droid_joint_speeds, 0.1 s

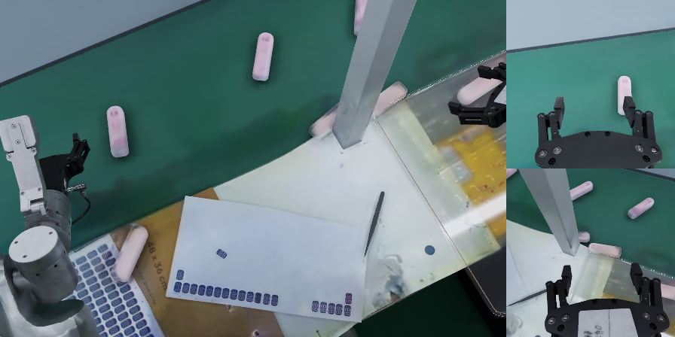R joints -22 42 55 -119 12 57 71, 363 -419 234, 75 32 -58, 40 -92 0, 70. L joints -20 9 9 -106 -18 65 3, 582 174 164, 84 -16 -52, -18 -98 2, 70. Camera 121 56 1049, 31 -15 -94, -44 -90 0

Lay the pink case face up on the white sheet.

[0.00, 0.00, 0.00, 0.00, 0.00, 0.00, 0.00, 0.00, -0.79, 0.31, 0.94, 0.96, -2.13, 0.01, 1.70, 0.00]
